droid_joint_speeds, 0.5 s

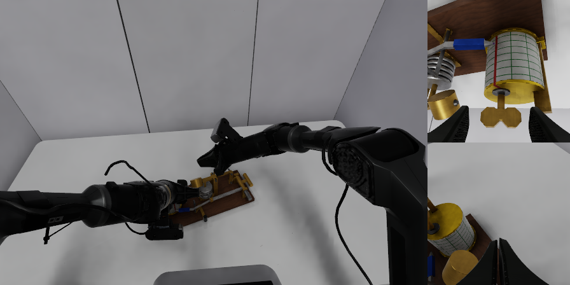R joints 15 126 -81 80 49 -107, 429 -7 125, 19 84 -51, 94 -31 -16, 0. L joints -48 101 -54 65 30 84, 345 81 115, 65 -5 -76, 7 100 0, 52. Camera -36 -13 635, 73 -4 -69, -7 -100 -1

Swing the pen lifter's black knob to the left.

[0.13, -0.17, 0.13, 0.05, -0.26, 0.16, 1.00, 0.07, -0.40, 0.25, -0.60, -0.13, -0.20, 0.48]
